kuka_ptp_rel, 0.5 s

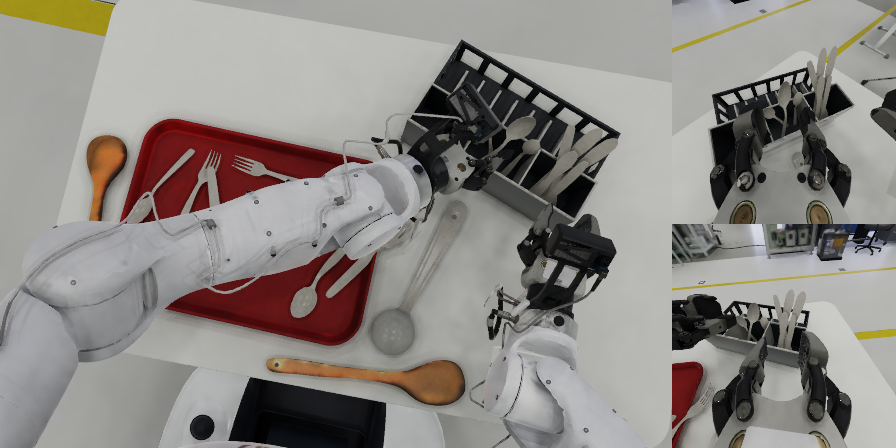R joints -80 -36 38 -106 -23 46 -27, 443 -279 170, 97 -9 -22, -10 -99 -3, 44. L joints 34 -90 -4 -53 28 11 2, 530 -166 156, 64 -67 -37, -70 -71 8, 44. Camera 227 -11 998, 16 4 -99, 22 -98 0

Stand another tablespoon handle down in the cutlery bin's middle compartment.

R: GRIP(44.8)
L: PTP_REL {A1 -0.57, A2 8.15, A3 -0.15, A4 -14.87, A5 0.02, A6 5.58, A7 -3.93}
L: GRIP(45.1)
